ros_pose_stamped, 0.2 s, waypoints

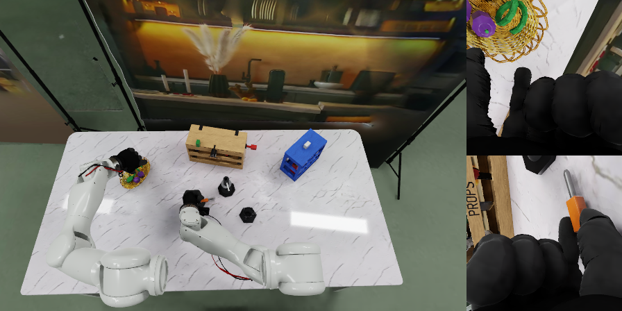R 381 80 14, 10 -38 -92, -96 -29 1, 11, tips 6 -136 188, 8 -168 190, 10 -130 121, 20 -128 110, 29 -125 98. L 527 377 117, 10 14 -98, 83 -56 0, 38, tips -48 131 184, -44 189 184, -16 137 116, -2 136 108, 9 134 100. Camera -108 -41 1298, 50 -2 -87, -4 -100 0
right_pose: {position: {x: 0.3814, y: 0.0802, z: 0.0143}, orientation: {x: 0.787, y: -0.585, z: 0.156, w: 0.124}}
right_gripper: {position: 0.0114}
right_thumb: {thumb_x: 0.0064, thumb_y: -0.1355, thumb_z: 0.1877}
right_index: {index_x: 0.0076, index_y: -0.1679, index_z: 0.1900}
right_middle: {middle_x: 0.0101, middle_y: -0.1298, middle_z: 0.1211}
right_ring: {ring_x: 0.0202, ring_y: -0.1277, ring_z: 0.1104}
right_little: {little_x: 0.0288, little_y: -0.1250, little_z: 0.0980}
left_pose: {position: {x: 0.5268, y: 0.3768, z: 0.1174}, orientation: {x: -0.880, y: -0.467, z: -0.078, w: 0.040}}
left_gripper: {position: 0.0381}
left_thumb: {thumb_x: -0.0483, thumb_y: 0.1310, thumb_z: 0.1838}
left_index: {index_x: -0.0441, index_y: 0.1890, index_z: 0.1845}
left_middle: {middle_x: -0.0161, middle_y: 0.1365, middle_z: 0.1162}
left_ring: {ring_x: -0.0019, ring_y: 0.1362, ring_z: 0.1080}
left_little: {little_x: 0.0095, little_y: 0.1339, little_z: 0.1002}

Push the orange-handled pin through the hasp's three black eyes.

right_pose: {position: {x: 0.3817, y: 0.0814, z: 0.0377}, orientation: {x: 0.786, y: -0.586, z: 0.156, w: 0.117}}
right_gripper: {position: 0.0000}
right_index: {index_x: 0.0076, index_y: -0.1680, index_z: 0.1900}
left_pose: {position: {x: 0.5266, y: 0.3768, z: 0.1170}, orientation: {x: -0.881, y: -0.465, z: -0.079, w: 0.043}}
left_gripper: {position: 0.0413}
left_thumb: {thumb_x: -0.0481, thumb_y: 0.1310, thumb_z: 0.1838}
left_index: {index_x: -0.0433, index_y: 0.1882, index_z: 0.1843}
